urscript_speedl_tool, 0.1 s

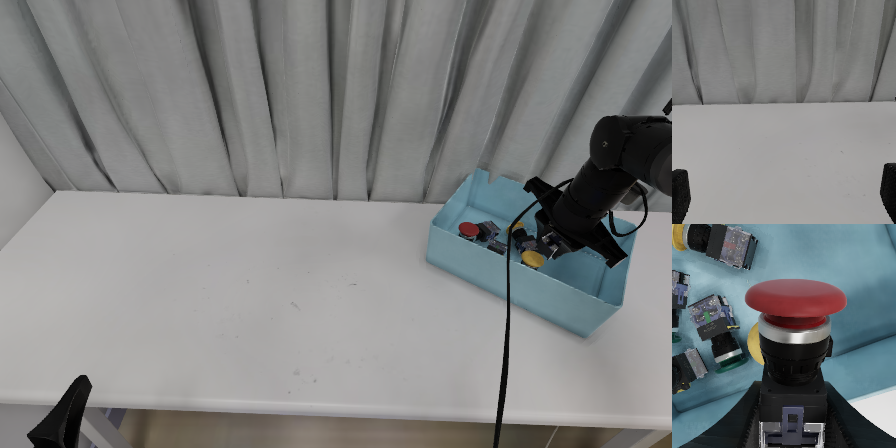R 350 426 440, 8 97 25, 49 18 -85, 26. L -287 369 174, 5 13 99, 100 -1 -5, 100. Camera 567, 1 66 75, 100 -2 0

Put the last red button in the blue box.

speedl(in_tool([0.109, 0.020, 0.257, -0.19, -0.13, 0.21]), a=5) # right
rq_move(255) # right
speedl(in_tool([0.000, 0.000, 0.000, 0.00, 0.00, 0.00]), a=5) # left
rq_move(0) # left
